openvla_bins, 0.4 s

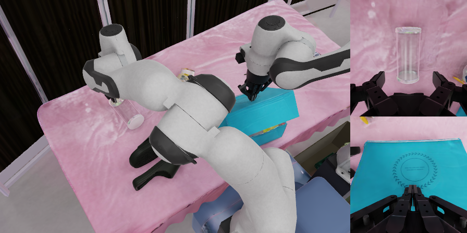R 272 -73 1214, 2 56 83, 92 -33 20, 2. L -192 -84 1318, 0 55 83, 79 -51 33, 85. Camera 1213, 0 -55 -84

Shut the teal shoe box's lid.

138 169 147 128 128 128 1 128 128 127 128 128 128 254
